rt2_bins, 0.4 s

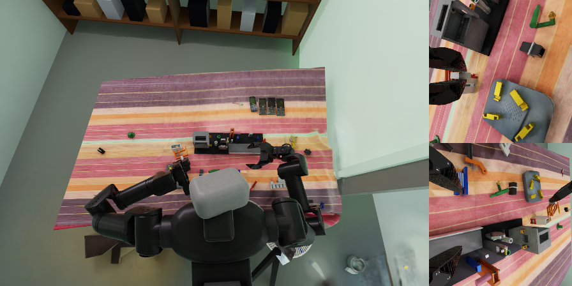R 337 -177 118, 13 71 -69, 98 -18 0, 92. L 333 183 134, 45 8 -89, -29 95 -6, 12. Camera 66 0 1286, 30 0 -96, -5 -100 -2

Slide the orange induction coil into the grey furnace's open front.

0 128 128 128 128 128 128 0 127 113 128 130 127 114 255
